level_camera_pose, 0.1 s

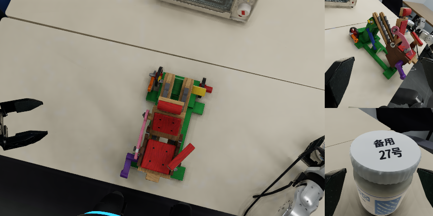R 424 755 95, 68 26 68, 71 0 -71, 81. L -241 588 138, 93 25 27, 36 -46 -81, 81. Camera 808, 0 97 26, 100 0 0
R606689274568526568571500429081 L440647284593525527536454419081

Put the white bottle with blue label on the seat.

R607689275568525568571500429082 L440647284593525527536454419082
